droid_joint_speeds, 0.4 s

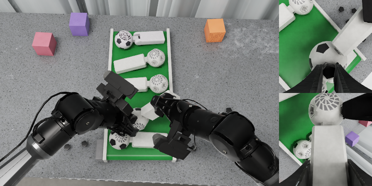R joints 42 75 -81 2 57 -115, 259 -46 223, 53 47 -70, 14 77 62, 44. L joints -45 84 -84 -12 64 -6, 239 38 188, 26 -48 -84, -65 -73 22, 18. Camera -1 0 850, 42 2 -91, 3 -100 -1

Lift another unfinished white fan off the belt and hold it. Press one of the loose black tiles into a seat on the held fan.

[0.00, 0.00, 0.00, 0.01, 0.00, 0.00, 1.00, -0.01, 0.06, -0.01, -0.01, -0.01, 0.02, 0.87]
